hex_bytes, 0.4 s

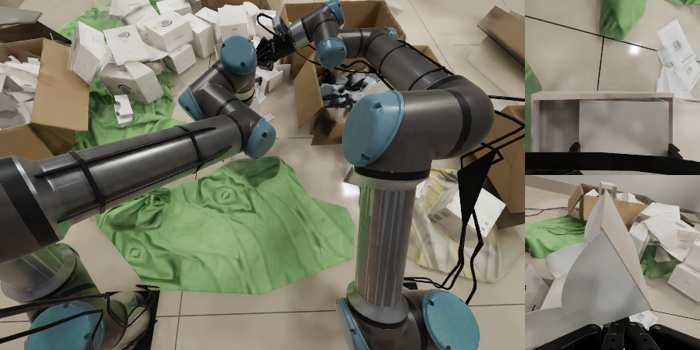R -38 528 713, -84 55 -1, -12 -17 98, 0. L -64 581 537, -6 93 36, -13 -37 92, 84. Camera 751, 1 89 46, 100 -1 0

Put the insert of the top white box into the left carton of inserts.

800800800800800800FFF8C396D47D7FA7F67E6349
